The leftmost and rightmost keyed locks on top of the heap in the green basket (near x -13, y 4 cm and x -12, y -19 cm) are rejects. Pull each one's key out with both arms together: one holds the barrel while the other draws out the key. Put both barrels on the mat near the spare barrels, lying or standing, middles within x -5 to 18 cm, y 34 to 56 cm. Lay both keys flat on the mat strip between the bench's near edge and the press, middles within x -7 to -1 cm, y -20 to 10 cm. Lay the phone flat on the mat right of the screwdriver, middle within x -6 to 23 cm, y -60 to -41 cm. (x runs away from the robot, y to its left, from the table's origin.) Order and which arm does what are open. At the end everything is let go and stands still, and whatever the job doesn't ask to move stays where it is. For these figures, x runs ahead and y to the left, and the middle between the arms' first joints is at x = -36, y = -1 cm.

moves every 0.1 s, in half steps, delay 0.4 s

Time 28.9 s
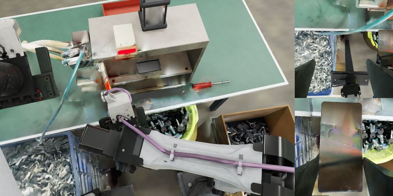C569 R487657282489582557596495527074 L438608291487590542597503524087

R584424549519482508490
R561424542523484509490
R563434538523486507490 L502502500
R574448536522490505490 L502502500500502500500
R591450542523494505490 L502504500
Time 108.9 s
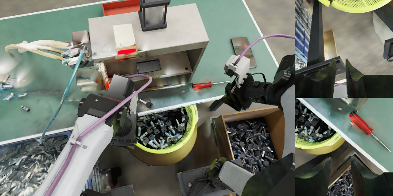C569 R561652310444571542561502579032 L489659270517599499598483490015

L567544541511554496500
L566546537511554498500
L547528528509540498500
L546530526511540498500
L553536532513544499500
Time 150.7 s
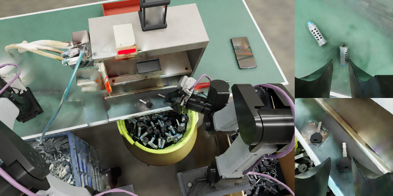C569 R517678318413527542544504590035 L397682304474590535584503555025

R541424492518496502500 L492408500507500504500
R537422500524494501500 L481388510514500509500
R528434512527494500500 L478398516516500512500
R520442523529494500500 L479418514514500511500
R513456525525494499500 L481442510510500508500
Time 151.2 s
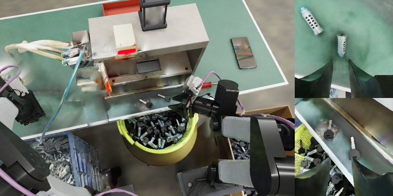C569 R522671311414531540546514588035 L400681300479593529584502554025

R509466524518496500500 L484452509509500508500
R509468526518496500500 L483454511509500508500
R509468524516498499500 L483454511509500508500
R509468524516498501500 L483452511510500508500
R509470524516498501500 L481452512510500508500
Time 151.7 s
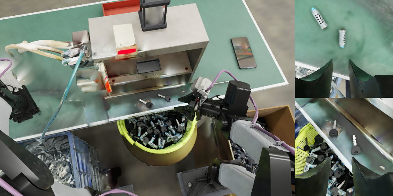C569 R525666308413529540544511589035 L400673300477592531584502555025

R506476520512498501500 L483458511509500508500
R502486511508498500500 L489474506505500505500
R501492506 L494492499
R502496502 L499502496
hold
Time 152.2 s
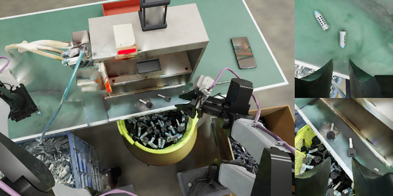C569 R526663310413527541544506590035 L399669301475591533584503555025

hold
hold
hold
hold
R497504497498500498488
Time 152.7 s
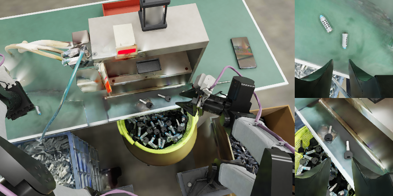C569 R526662311412526541543503590035 L398667302474590535584503555025

R493506496501500496488
R483512492503496486482
R474522486503494478489
R467536474501490465487
R467544472503488458493
R472550469504486452492
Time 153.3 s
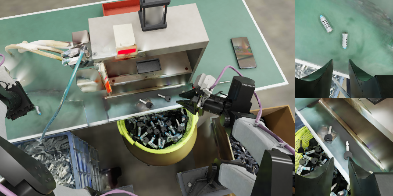C569 R526661311412526541543503590021 L398667302474590535584503555025

R480552471503486449500
R488554469503488447500
R496556471503488446500
R504558472503486446500
R509560475502486445500
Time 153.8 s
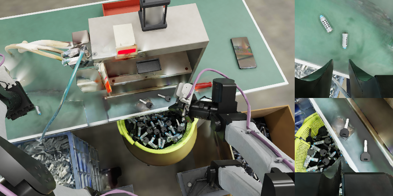C569 R517668303415544528531498595000 L398667302474590535584503555025

R513562478502486445500
R517568477500486445500
R521570478500486445500
R523570478500484445500
R525570479501484447500
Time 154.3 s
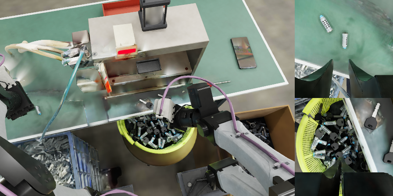C569 R515677293430569515515493599000 L398667302474590535584503555025

R528570482500484451500
R528568484501488459500
R523560489503492468500
R518546494503494476500
R516542493502498482500
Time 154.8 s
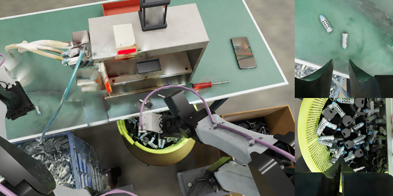C569 R516690287453588504499495600000 L398667302474590535584503555025

R514540493501500486500
R512538490500500490500
R515530487498500489500
R516528485498500489500
R513528486498500491500
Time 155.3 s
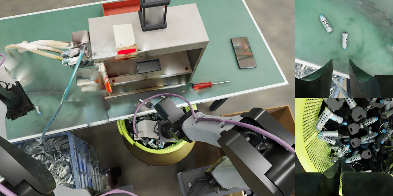C569 R518699286466594502493496600000 L398667302474590535584503555025

R513530488500502492500
R516526485498502491500
R516524485498502491500
R516526485496500491500
R514524484496500491500
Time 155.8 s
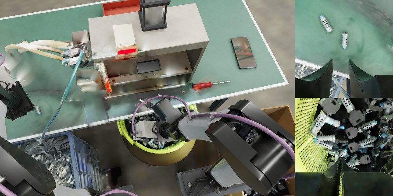C569 R517702287466594503492494599000 L398667302474590535584503555025

R514520484498500491500
R510514490500500492500
R511514488500500492500
R513514488500502492500
R513514488498502491500
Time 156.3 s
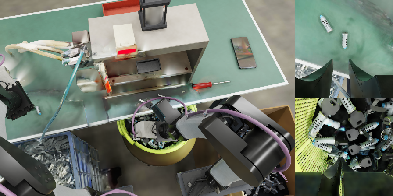C569 R517704287467594502492495600000 L398667302474590535584503555025

R514512491497502493500
R512508492
R508504493
R506504493
R506504493
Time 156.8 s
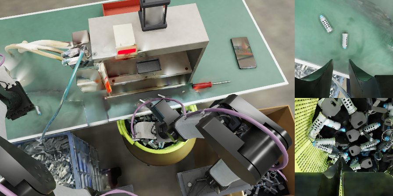C569 R517705286468595502492495600000 L398667302474590535584503555025

R506504493
R503502497
hold
hold
hold
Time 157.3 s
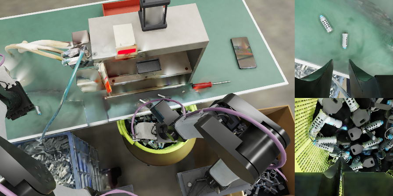C569 R518706286470595502492496600000 L398667302474590535584503555025

R498500500
R498502500
R494504499
R493508496498498498500
R489508496497498497500
R486508499
R482504506498500500500
R479500514
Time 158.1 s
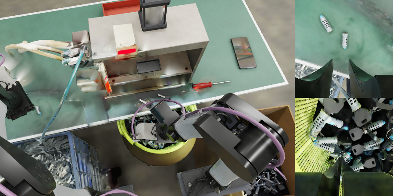C569 R518706285470595501492496600000 L398667302474590535584503555025

R478498518
R480498516502502500500
R483500515
R482502517502502500500
R483504515500500500500
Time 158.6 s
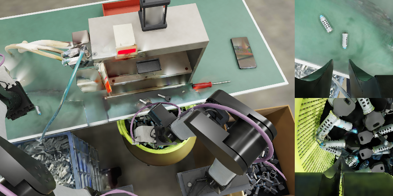C569 R518709283473596497490500600000 L398667302474590535584503555025

R481504514
R479504512497500503500
R478502509
R471498510499498506500
R471494512500498508500
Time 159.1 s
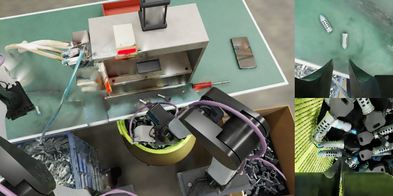C569 R519711283477597497491501600000 L398667302474590535584503555025

R467494509500498508500
R470494506499500506500
R469494503499500506500
R469496503499500506500
R469496502499500506500
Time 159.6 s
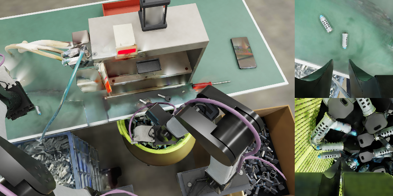C569 R519712283478597496491502600000 L398667302474590535584503555025

R467494501496500507500
R463494500496500507500
R462494498496500509500
R464494496496500507500
R466496497494500507500
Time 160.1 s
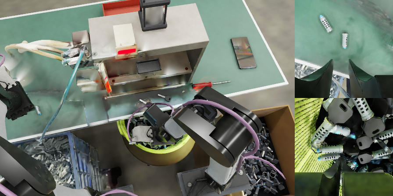C569 R517712283479598498491500600000 L398667302474590535584503555025

R466496497494500507500
R467494501496500507500
R465494501496500507500
R463492500496500507500
R463492500496498509500
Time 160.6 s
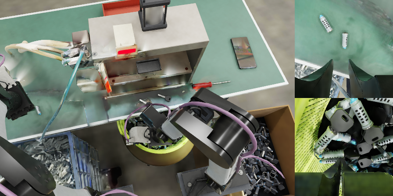C569 R515711283478598498491500600000 L398667302474590535584503555025

R461492500496498511500
R461492500496498511500
R461492500496498511500
R461492500496498511500
R461492500493498513500
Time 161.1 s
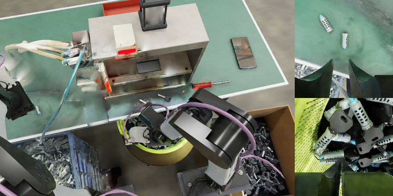C569 R515712283480598499492500600000 L398667302474590535584503555025

R463492500495496513500
R463492500495496513500
R465492499495496513500
R463492500495496513500
R465494499495496513500
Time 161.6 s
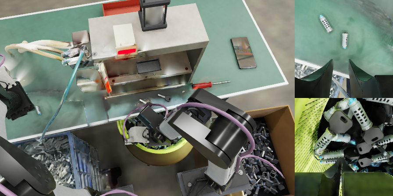C569 R515712283481598499493500600000 L398667302474590535584503555025

R465494499495496513500
R465494499497496514500
R465494499495496513500
R465494499495496513500
R465494499497496514500
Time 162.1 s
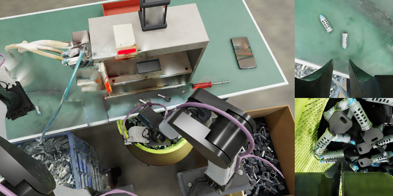C569 R515711283482598498493500600000 L398667302474590535584503555025

R465494499497496514500
R467494499495496513500
R467494499495496513500
R465494499497496514500
R467494499497496514500
R469494500495496513500
R472494498496498511500
R476496499497498512500
R480496500498498510500
R484496501498498508500
R486496499499498506500
R490498500
R494498501499500504500
R496498501
R498498502500500502500
R500500500
R500498502
R502498502
R500494502
R500490502501500504500
R499488504503502505500
R499484504505502507500
R499480504505502507500
R501478504507502508500
R505476505509502508500
R514476503509502506500
R524476501510504502500
R528478502510504500500
R530482502511504498500
R532488503509506496500
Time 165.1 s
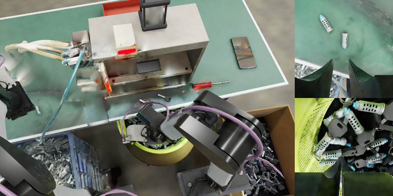C569 R511708284475597500493498600000 L398667302474590535584503555025

R532496503506506493500
R532500503506506491500
R533500501506506491500
R535500501506506491500
R535502501506506491500
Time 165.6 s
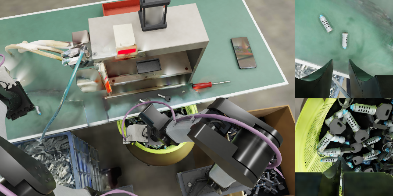C569 R510704284469595503493495600000 L398667302474590535584503555025

R527502506506504491500
R521502507506504493500
R513500505503502495500
R509500504
R505500503
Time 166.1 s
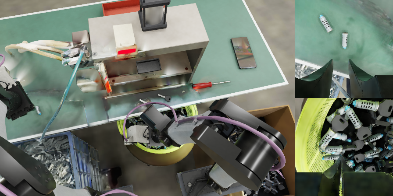C569 R512704283470595503493494600000 L398667302474590535584503555025

hold
hold
hold
hold
hold
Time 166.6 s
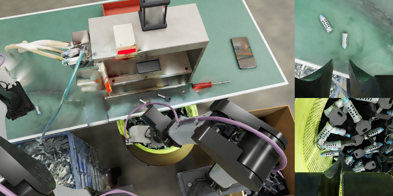C569 R514704284473596506494493600000 L398667302474590535584503555025

hold
R498488502
R498478500
R495448505501500504514
R490424510501502506513
R479400520499504512528
R470386526499506516518
R470388524494506519514
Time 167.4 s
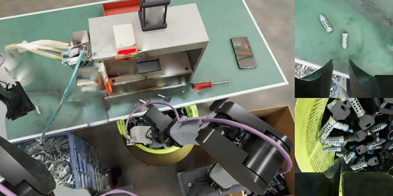C569 R516702282476597504494495600001 L398667302474590535584503555025

R471394520492506519505
R472422515494504517500
R471446512497502516500
R476470507497500512500
R478482506498498510500
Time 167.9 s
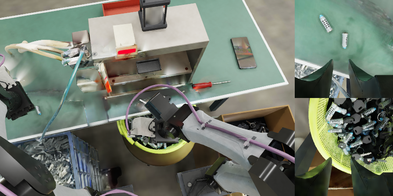C569 R518683283475597500500500600033 L398667302474590535584503555025

R480486506500498508500
R482486506500498508500
R482486506500500508500
R482486506500500508500
R484488507501500506500
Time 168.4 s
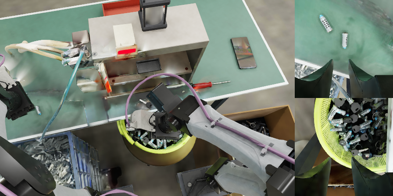C569 R517676284472596498501502600034 L398667302474590535584503555025

R489492504
R496498501
hold
hold
hold
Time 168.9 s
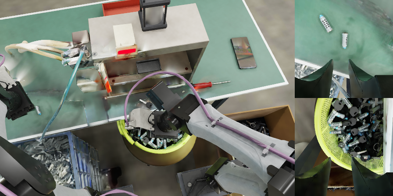C569 R515674285469595499501502600034 L398667302474590535584503555025

hold
hold
hold
hold
hold
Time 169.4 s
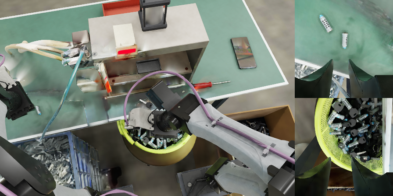C569 R514674285468595498501502600034 L398667302474590535584503555025

hold
hold
hold
hold
hold
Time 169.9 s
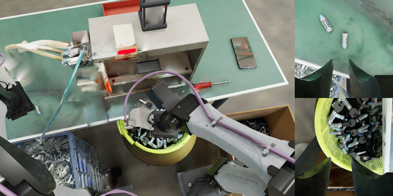C569 R514674285468595498501502600034 L398667302474590535584503555025

done
